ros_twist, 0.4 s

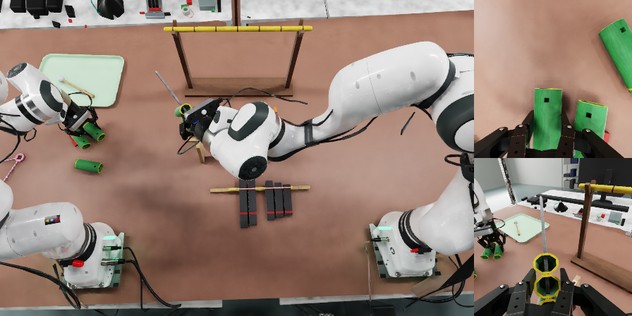R 353 161 269, 70 50 -51, 57 -82 -2, 40. L 438 600 18, -10 -18 -98, -78 63 -4, 40. Camera -90 16 1039, 36 1 -93, -3 -100 -2

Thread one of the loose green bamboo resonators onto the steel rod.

right_twist: {linear: {x: -0.132, y: -0.054, z: 0.084}, angular: {x: -0.14, y: 0.10, z: -0.05}}
right_gripper: {position: 0.000}
left_twist: {linear: {x: 0.000, y: 0.000, z: 0.000}, angular: {x: 0.00, y: 0.00, z: 0.00}}
left_gripper: {position: 0.000}
